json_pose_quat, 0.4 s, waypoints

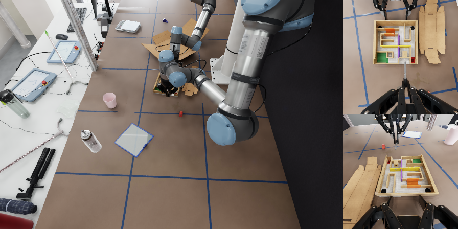R 414 62 13, 11 58 -81, 98 -18 0, 79. L 426 301 75, -2 -5 -100, -98 18 1, 11. Camera 372 1111 1020, 2 -57 -82, -100 -3 -1
{"right": {"position": [0.414, 0.062, 0.013], "rotation": [0.198, -0.731, -0.608, -0.239], "gripper": 0.079}, "left": {"position": [0.426, 0.301, 0.075], "rotation": [0.023, 0.639, -0.769, 0.014], "gripper": 0.011}}

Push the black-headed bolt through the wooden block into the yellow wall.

{"right": {"rotation": [0.198, -0.732, -0.607, -0.239], "gripper": 0.080}, "left": {"position": [0.424, 0.298, 0.049], "rotation": [0.023, 0.636, -0.771, 0.018], "gripper": 0.000}}
